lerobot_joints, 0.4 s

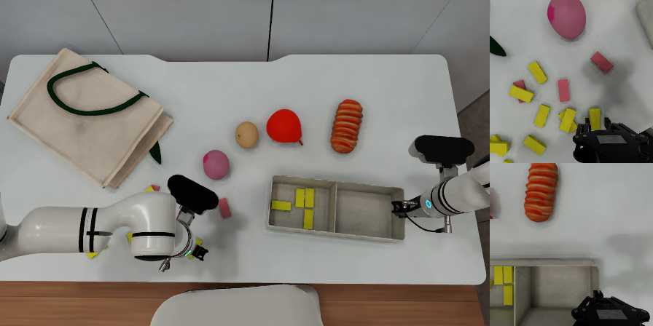R joints 84 71 -52 91 40 9 -54, 267 -343 64, 0 0 -100, -12 -99 0, 2. L joints -50 -96 158 99 -53 -71 -60, 203 124 31, 0 0 -100, -49 -87 0, 32. Camera 149 -6 841, 30 1 -96, -1 -100 -1
{"right_j1.pos": 84.3, "right_j2.pos": 70.6, "right_j3.pos": -51.8, "right_j4.pos": 90.6, "right_j5.pos": 39.8, "right_j6.pos": 9.2, "right_j7.pos": -53.8, "right_grip.pos": 3, "left_j1.pos": -50.1, "left_j2.pos": -96.2, "left_j3.pos": 157.6, "left_j4.pos": 98.8, "left_j5.pos": -53.4, "left_j6.pos": -70.9, "left_j7.pos": -60.4, "left_grip.pos": 50}

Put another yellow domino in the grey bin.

{"right_j1.pos": 84.3, "right_j2.pos": 70.6, "right_j3.pos": -51.8, "right_j4.pos": 90.6, "right_j5.pos": 39.8, "right_j6.pos": 9.2, "right_j7.pos": -53.8, "right_grip.pos": 0, "left_j1.pos": -49.3, "left_j2.pos": -96.8, "left_j3.pos": 158.2, "left_j4.pos": 97.8, "left_j5.pos": -52.5, "left_j6.pos": -70.1, "left_j7.pos": -60.2, "left_grip.pos": 51}
